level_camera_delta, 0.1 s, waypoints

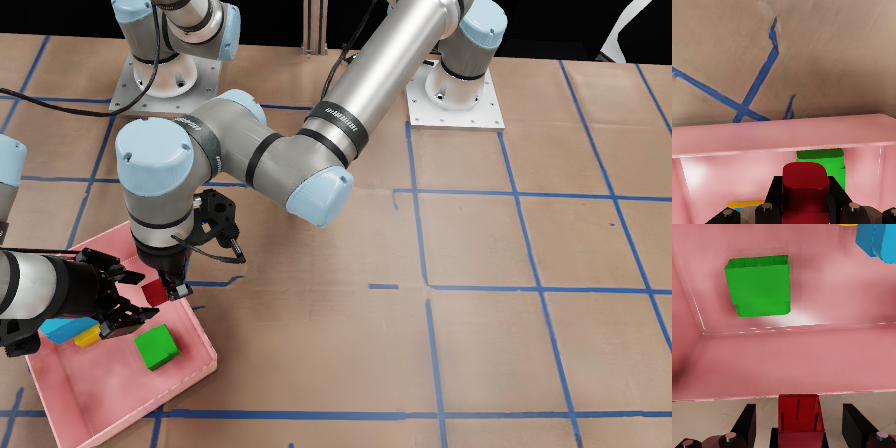R -255 668 238, 43 86 26, -51 0 86, 60. L -222 674 260, -18 98 -11, 52 0 -86, 30. Camera 825, 6 87 49, 100 -7 0

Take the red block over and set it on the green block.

R455488473500500500501 L499500499500499500470
